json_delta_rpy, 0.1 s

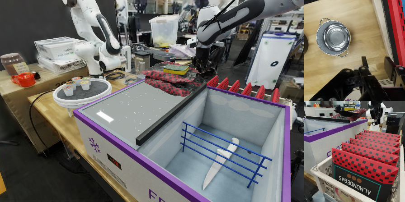R 748 -132 250, 9 -18 -98, -100 3 -9, 33. Camera 258 629 553, 68 -53 -50, -62 -78 -1

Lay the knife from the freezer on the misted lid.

{"arm": {"position": {"x": -8.4, "y": 5.7, "z": 6.7}, "rotation": {"roll": 0.3, "pitch": 0.2, "yaw": -4.2}, "grip": 0.36}}
